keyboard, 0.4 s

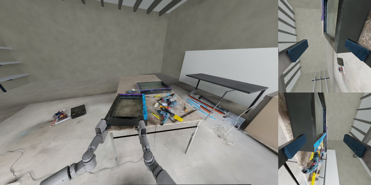R 5 581 552, -16 13 98, 0 -99 13, 94. L -298 576 558, 0 13 99, 0 99 -13, 93. Base. Camera 742, 0 44 90, 100 0 0

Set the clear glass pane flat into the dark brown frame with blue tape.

esc
